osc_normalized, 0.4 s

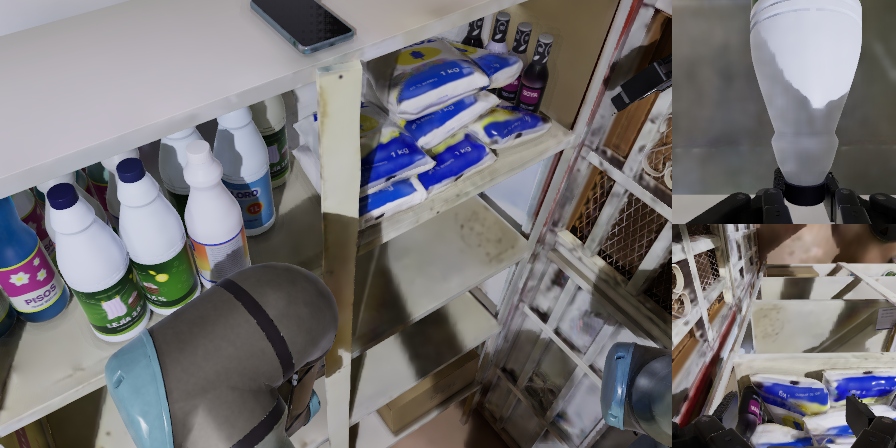R 376 -285 219, 48 -1 -88, 1 100 0, 87. L 651 424 -82, 100 0 -5, 0 100 0, 32. Camera 20 443 712, 57 -36 -74, -54 -84 0

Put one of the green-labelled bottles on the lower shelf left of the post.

[0.000, 0.000, 0.000, 0.000, 0.000, 0.000, -0.99, 0.039, 0.010, -0.006, 0.000, 0.000, 0.000, 1.00]
